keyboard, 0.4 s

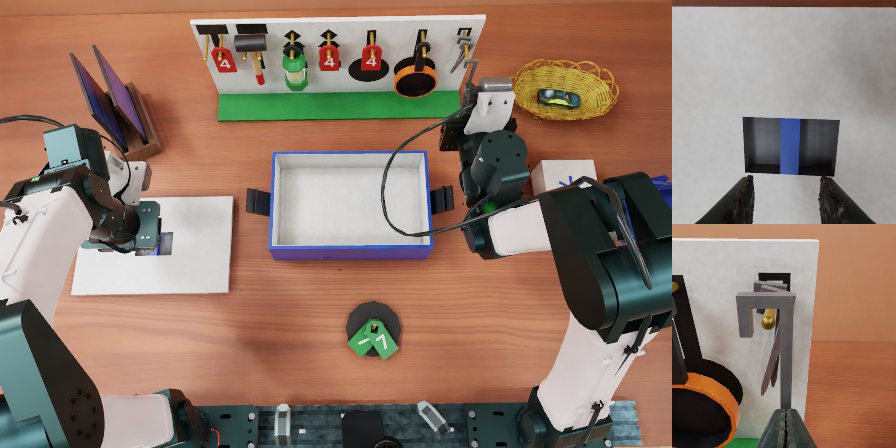R 198 667 438, -2 10 99, 100 0 2, 4. L -309 726 226, -4 99 14, 100 4 3, 33. Camera 795, -1 95 32, 100 1 0

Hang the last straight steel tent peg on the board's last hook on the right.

R> f1 x4 L> x1
